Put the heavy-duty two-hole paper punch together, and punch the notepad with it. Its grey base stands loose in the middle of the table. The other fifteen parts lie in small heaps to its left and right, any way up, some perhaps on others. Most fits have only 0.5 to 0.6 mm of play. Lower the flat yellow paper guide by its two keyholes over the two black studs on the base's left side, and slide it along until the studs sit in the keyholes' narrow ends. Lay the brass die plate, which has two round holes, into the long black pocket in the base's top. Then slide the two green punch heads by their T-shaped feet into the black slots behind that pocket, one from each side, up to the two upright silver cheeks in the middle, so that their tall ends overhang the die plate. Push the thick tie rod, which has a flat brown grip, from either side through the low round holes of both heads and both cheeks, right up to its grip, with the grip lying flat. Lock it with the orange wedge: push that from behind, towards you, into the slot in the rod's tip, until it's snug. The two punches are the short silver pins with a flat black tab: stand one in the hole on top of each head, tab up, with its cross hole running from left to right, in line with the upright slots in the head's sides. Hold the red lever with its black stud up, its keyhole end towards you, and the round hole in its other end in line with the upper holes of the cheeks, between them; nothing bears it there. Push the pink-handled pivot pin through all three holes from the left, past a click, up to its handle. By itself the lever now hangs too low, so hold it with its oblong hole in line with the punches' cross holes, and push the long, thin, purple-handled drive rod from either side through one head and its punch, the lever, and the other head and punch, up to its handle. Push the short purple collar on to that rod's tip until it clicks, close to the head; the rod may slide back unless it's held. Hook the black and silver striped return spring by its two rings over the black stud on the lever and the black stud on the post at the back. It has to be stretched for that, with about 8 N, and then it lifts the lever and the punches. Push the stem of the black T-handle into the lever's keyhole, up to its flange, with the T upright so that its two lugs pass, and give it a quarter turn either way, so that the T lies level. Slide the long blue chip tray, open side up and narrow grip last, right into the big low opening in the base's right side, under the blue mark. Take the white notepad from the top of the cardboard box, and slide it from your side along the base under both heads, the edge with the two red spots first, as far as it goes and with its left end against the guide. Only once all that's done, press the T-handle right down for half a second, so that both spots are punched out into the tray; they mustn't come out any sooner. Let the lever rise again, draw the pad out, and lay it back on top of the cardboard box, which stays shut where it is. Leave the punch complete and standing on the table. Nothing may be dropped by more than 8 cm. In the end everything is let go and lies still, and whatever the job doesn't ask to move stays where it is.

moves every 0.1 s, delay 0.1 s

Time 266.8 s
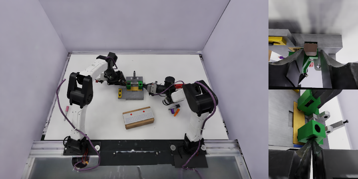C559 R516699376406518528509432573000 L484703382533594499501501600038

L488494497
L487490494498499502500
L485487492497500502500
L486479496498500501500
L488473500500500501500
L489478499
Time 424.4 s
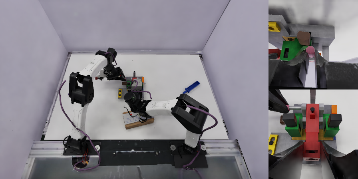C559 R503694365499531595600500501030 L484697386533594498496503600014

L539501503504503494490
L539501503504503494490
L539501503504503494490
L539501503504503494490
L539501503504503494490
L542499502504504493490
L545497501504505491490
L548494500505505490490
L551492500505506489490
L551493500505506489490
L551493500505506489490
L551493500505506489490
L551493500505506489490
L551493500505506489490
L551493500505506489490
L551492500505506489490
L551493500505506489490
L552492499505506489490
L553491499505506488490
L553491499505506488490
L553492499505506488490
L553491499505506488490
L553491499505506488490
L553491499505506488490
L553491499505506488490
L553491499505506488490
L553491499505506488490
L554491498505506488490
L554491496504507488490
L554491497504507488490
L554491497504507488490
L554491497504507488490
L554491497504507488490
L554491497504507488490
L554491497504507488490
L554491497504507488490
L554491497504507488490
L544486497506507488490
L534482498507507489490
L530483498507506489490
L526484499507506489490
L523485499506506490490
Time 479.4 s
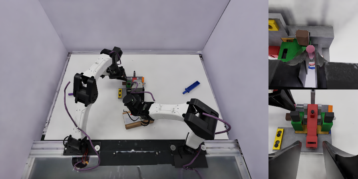C559 R503686357499531595600498502042 L486697386520598501498500600014

L507502501
L508503500
L508503500
L508503501
L508503501
L508503501
L508503500500501499490
L509503500
L509503501
L509503501
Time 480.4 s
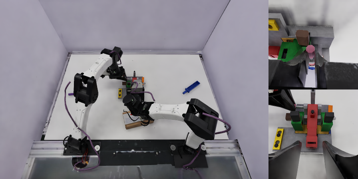C559 R503686357499531595600498502042 L486697386519598500498500600014

L509503501
L510503501
L510503500
L510503500
L510503501
L511503501501501499490
L511503500
L511503500
L511503500
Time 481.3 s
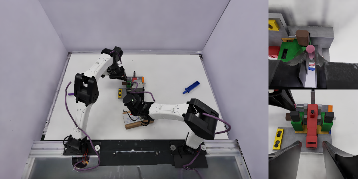C559 R503686357499531595600498502042 L486697387518598500498500600014

L512503500
L512503500
L512503500
L512503500
L513503500
L513503500
L513503500
L513503500
L514503500
L514503500
L514503500500501498490
L514503500
L515503500
L515503500501502497490
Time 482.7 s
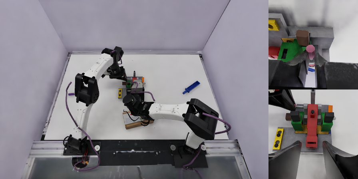C559 R503686357499531595600498502042 L486697386516599500498500600014

L515503500501502497490
L515503500501502497490
L515504500501502497490
L516504500501502497490
L516504500501502497490
L516504500501502497490
L516504500501502497490
L517504500501502497490
L517504500501502497490
L517504500501502497490
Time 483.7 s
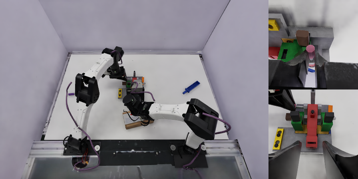C559 R503686357499531595600498502042 L486697387515599500498500600014

L517504500501502497490
L518504500500502497490
L518504500500502496490
L518504500501502496490
L518504500501502496490
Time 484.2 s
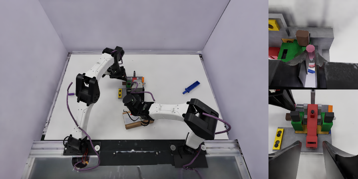C559 R503686357499531595600498502042 L486697387514599500498500600014

L518504500501502496490
L518504500501502496490
L518504500501502495490
L518504500501502495490
L518504500501502495490
L519504500501502495490
L519504500501502495490
L520504500501502495490
L521504500501502495490
L522504500501502495490
L523503500501502495490
L525504500501502495490
L527503500501502495490
L529503501501502495490
L532503500501502494490
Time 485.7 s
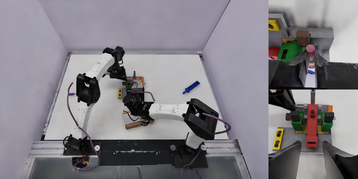C559 R503686357499531595600498502042 L486697386512599500498501600014

L531503501501502493490
L531503501502502492490
L531503501502502492490
L531503501502502492490
L531503501502502491490
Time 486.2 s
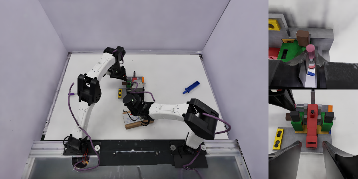C559 R503686357499531595600498502042 L486697386510599499497501600014

L531503501502502491490
L531503501502503491490
L531503501502503491490
L533499498501503491490
L534495495501504490490
L534495495501504490490
L534496495501504490490
L534496495501504490490
L534496495501504490490
L534496495501504490490
L534496495501504490490
L534496495501504489490
L534496495501504490490
L535492494501504489490
L536489494502505488490
L536489494502505488490
L536489494502505489490
L536489494502505489490
L536489494502505489490
L536489494502505488490
L536489494502505488490
L536489494502505488490
L536489494502505488490
L526489498503504490490
L517489500504503492490
L513488502505503492490
L509490502504503493490
L504491503504502493490
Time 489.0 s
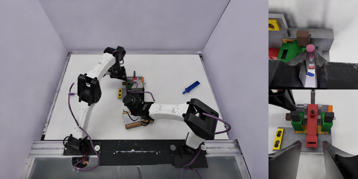C559 R503686357499531595600498502042 L486697386509600500497501600013

L502492503503502493490
L498493503503502493490
L496494503502502494490
L490495502502501497490
L487494501
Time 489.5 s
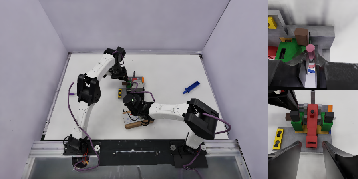C559 R503686357499531595600498502042 L488698387515599500498500600014

L487497499
L487500498500502500490
L487500498
L487501498
L487501498
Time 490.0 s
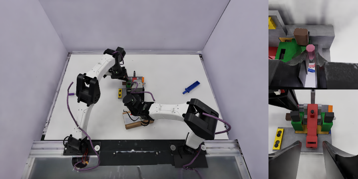C559 R503686357499531595600498502042 L488698387515599501499499600014

L487501498
L487501498
L487501498
L487501498
L488501497
L488500497
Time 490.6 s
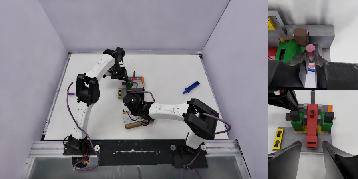C559 R503686357499531595600498502042 L488698387517599501500499600014

L488500497
L489500498
L489500498
L489500498
L489500498
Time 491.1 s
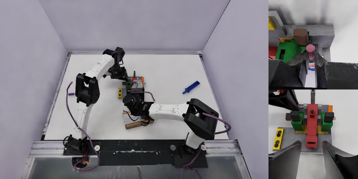C559 R503686357499531595600498502042 L488698387518598502500498600014

L490500498
L489500498
L489500498499499503490
L490500498499499503490
L494500498499498503490
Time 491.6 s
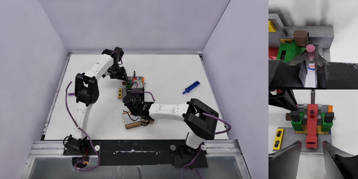C559 R503686357499531595600498502042 L486698387519598501501499600014

L498500498500498503490
L499500498500498503490
L499500498500498503490
hold
hold
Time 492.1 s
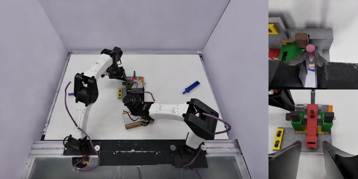C559 R503686357499531595600498502042 L485698387517599501500499600014

L502500499
L502501499
hold
hold
hold
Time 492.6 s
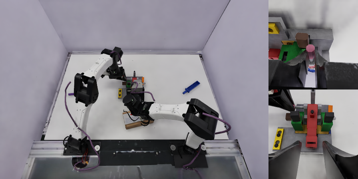C559 R503686357499531595600498502042 L485698387516599501499499600014

L501501501
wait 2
L503501500
L505501500
L505501500
L505501500
L505501500
L506501500
L506501500
L506501500
L506501500
L507501500
L507501500
L507501500
L508501500
L508501500
L509501501
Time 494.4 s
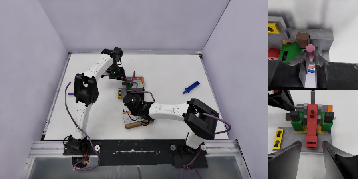C559 R503686357499531595600498502042 L485698386515599501498499600014

L509502501
L509502501
L510502500
L510502501
L510502501
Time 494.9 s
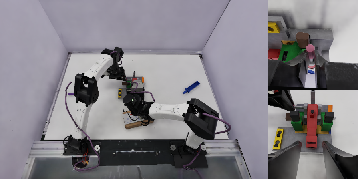C559 R503686357499531595600498502042 L485698386514599502497499600014

L511502501
L511503501499501497490
L510503500499501496490
L508503500499500497490
L507503500499500497490
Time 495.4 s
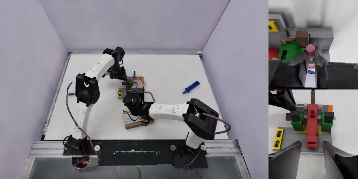C559 R503686357499531595600498502042 L486698387513599502498498600014

L507503500499500497490
L507503500499500497490
L507503500499500497490
L506503501
L505502500
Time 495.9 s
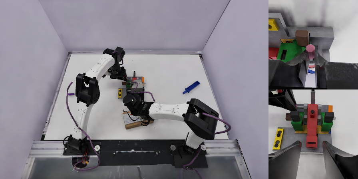C559 R503686357499531595600498502042 L487698386514599501498499600014

L504502500
L503502500
L502502499
L502502499
L499502500
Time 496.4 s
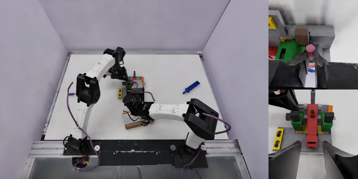C559 R503686357499531595600498502042 L488698387515599501498499600014

L497502500
L496502500
L495502500
L495502500
L494502500
L493502500
L493502500
L492502500
L492502500
L491502500
L490502500
L490502500
L490502500
L494501500
L496501500
L498501499
L500500500
L502500500
hold
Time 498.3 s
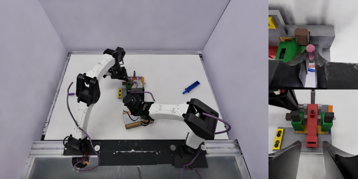C559 R503686357499531595600498502042 L488698387516599501498500600014

L502500501
hold
hold
hold
hold
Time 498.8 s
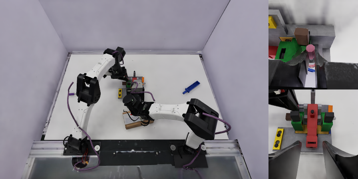C559 R503686357499531595600498502042 L488698387516599500498500600014

hold
L503500500
L504500500
L506500500
L507500500
L509500501
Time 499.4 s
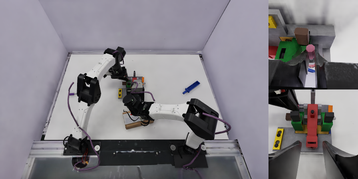C559 R503686357499531595600498502042 L488698387515599500498500600014

L510500500
L512500501
L514500501
L515500501
L516501501
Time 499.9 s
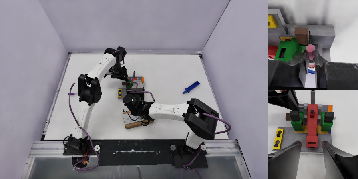C559 R503686357499531595600498502042 L488698387513599499498501600014

L517501501
L517500501
L514500501
L511500501
L509500500
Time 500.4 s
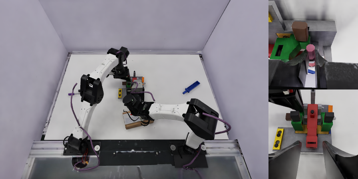C559 R503686357499531595600498502042 L492698387513599501499500600014

L509500500
L509500500
L509500501
L509500500
L509500501
L509500501
L509500501
L512497501501499496490
L516494501501500494490
